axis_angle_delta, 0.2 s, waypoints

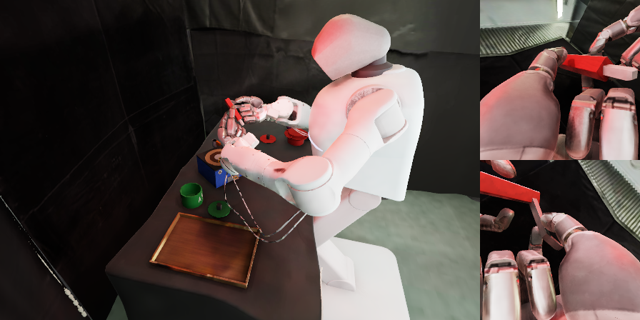R 477 29 363, 43 71 56, -72 -10 68, 8, tips -39 -86 193, -39 -101 192, -24 -78 95, -3 -79 90, 15 -86 80. L 465 86 355, -3 -74 67, 44 -61 -66, 34, tips -48 74 196, -47 117 196, -26 77 97, -6 78 92, 12 85 81. Camera 159 968 784, 24 -78 -58, -95 -30 0

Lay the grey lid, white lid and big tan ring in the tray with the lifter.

right position: 0.0 0.0 0.0; rotation: -0.90 0.26 0.36 0.4; gripper: 0.0; thumb: 0.0 0.0 0.0; index: 0.0 0.0 0.0; ring: 0.0 0.0 0.0
left position: 0.1 -0.4 0.4; gripper: 0.0; thumb: 0.5 0.9 -0.3; index: 0.4 -1.0 -0.3
